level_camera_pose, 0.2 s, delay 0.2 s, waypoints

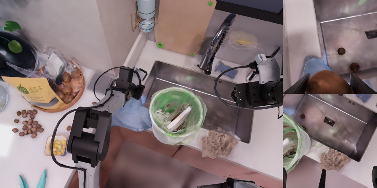R 325 527 265, -4 89 45, 99 -2 12, 98. L -32 814 449, 34 77 55, 85 0 -52, 45. Camera 842, -2 89 45, 100 2 0
R581632316496589545599498512098 L492703362534577555585500448045

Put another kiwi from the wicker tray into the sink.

L502718369543574551571507430043
